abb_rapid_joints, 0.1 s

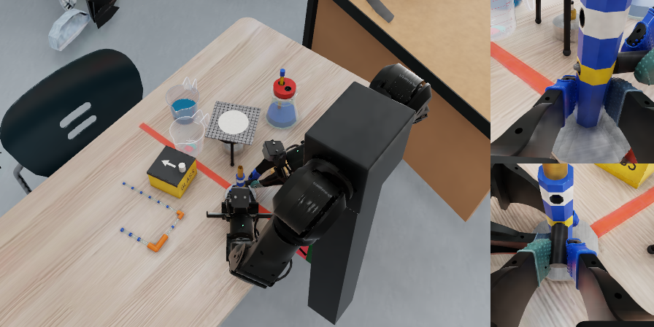R joints 10 38 -61 82 24 8 10, 243 -36 62, 50 70 -51, 81 -58 0, 13. L joints -18 -18 69 36 -25 -9 -50, 263 -8 37, 61 -77 -19, -78 -62 0, 23. Camera -186 544 1206, 35 -44 -83, -78 -63 1
T_ROB_R: MoveAbsJ [10.3,38.1,-61.1,82.0,23.5,7.9,9.8], vmax, fine, tool0;
T_ROB_R: g_MoveTo 12.6;
T_ROB_L: MoveAbsJ [-17.8,-17.9,68.9,36.3,-24.9,-9.3,-50.2], vmax, fine, tool0;
T_ROB_L: g_MoveTo 22.5;

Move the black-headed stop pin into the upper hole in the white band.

T_ROB_R: MoveAbsJ [8.8,41.4,-60.8,83.3,23.8,8.1,12.1], vmax, fine, tool0;
T_ROB_R: g_MoveTo 8.5;
T_ROB_L: MoveAbsJ [-17.8,-18.1,68.8,36.0,-25.1,-9.1,-48.9], vmax, fine, tool0;
T_ROB_L: g_MoveTo 0.0;
